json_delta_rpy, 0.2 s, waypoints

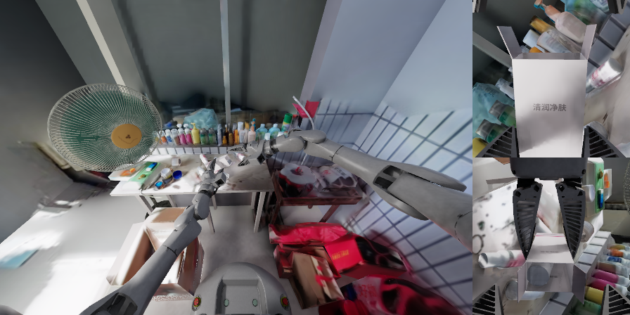R 651 34 207, 38 73 -56, 18 53 83, 99. L 674 134 132, 98 -14 -12, -18 -54 -82, 65. Base. Camera 54 25 678, 78 0 -62, 0 -100 0

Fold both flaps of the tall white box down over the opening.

{"right": {"position": {"x": 2.3, "y": 0.0, "z": -1.7}, "rotation": {"roll": 0.1, "pitch": 0.0, "yaw": -0.2}}, "left": {"position": {"x": 0.0, "y": 0.1, "z": 0.2}, "grip": 0.52}, "base": {"forward": -0.1, "left": 0.0, "turn_left": 0.0}}
